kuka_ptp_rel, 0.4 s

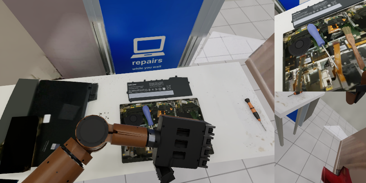R joints 85 -97 56 71 -104 -125 -45, 342 -554 165, 77 0 -63, 0 100 0, 150, tips -94 -46 167, -184 -207 115, -161 -231 111, -38 -91 42, -19 -109 35. L joints -104 -82 -73 76 -95 -56 -61, 348 45 38, 28 7 -96, 45 -89 7, 34, tips -94 78 145, -92 110 148, -69 128 146, -37 91 42, -18 109 35. Camera 271 188 587, 47 0 -89, -1 -100 0

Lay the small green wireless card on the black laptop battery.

L: PTP_REL {A1 -0.85, A2 -0.36, A3 -0.51, A4 -3.81, A5 -1.52, A6 -1.94, A7 3.60}
L: GRIP(33.0)
